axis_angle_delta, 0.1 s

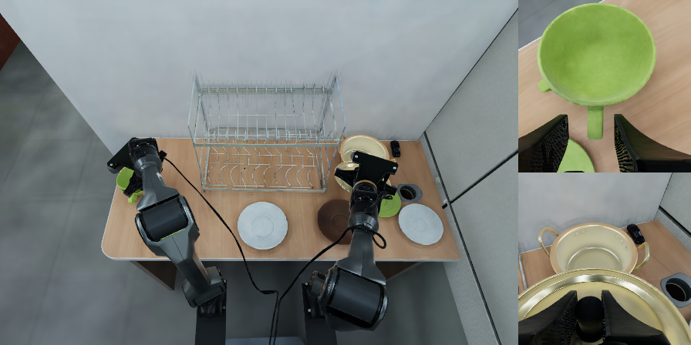R 319 -286 166, 73 -32 -60, -38 -93 2, 22. L 314 370 100, 13 27 -95, 88 -48 -2, 39. Camera -141 29 936, 51 -1 -86, 1 -100 1

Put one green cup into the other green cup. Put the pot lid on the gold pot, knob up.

right position: 6.0 -2.8 0.8; rotation: -0.37 -0.92 0.11 4.7; gripper: 0.1
left position: -0.9 -0.4 3.0; rotation: -0.33 0.08 -0.94 5.8; gripper: 4.0
